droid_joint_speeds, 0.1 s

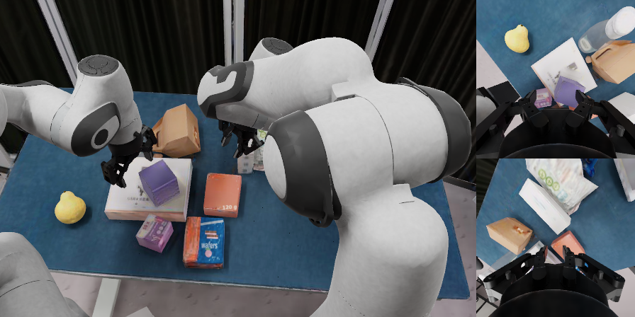R joints 17 14 7 -127 25 143 -5, 500 13 144, -4 28 -96, -59 -78 -20, 35. L joints -44 -20 43 -158 22 141 -128, 380 224 164, 0 0 -100, 90 -44 0, 85. Camera -150 -105 1007, 58 9 -81, 15 -99 -1

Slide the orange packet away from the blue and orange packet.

[0.13, -0.11, 0.03, -0.15, -0.37, 0.09, -0.15, 0.47, 0.22, -0.20, 0.20, -0.10, 0.28, -0.06, 0.55, 0.00]
